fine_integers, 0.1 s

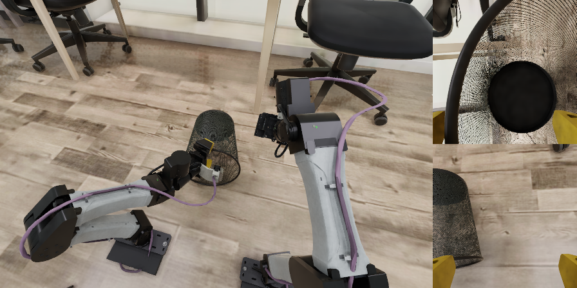R 305 -146 380, 68 5 -73, 1 -100 -7, 77. L 300 62 204, 90 -35 -24, -25 3 -97, 80. Camera -124 -79 810, 61 17 -78, 26 -96 0
30482,-14589,37969,-28603,317,-11288,7734,30036,6194,20366,-12129,16665,-13528,7974

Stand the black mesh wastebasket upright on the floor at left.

30471,-14593,37962,-28606,315,-11264,7678,31917,5175,23114,-11660,15944,-14567,3934
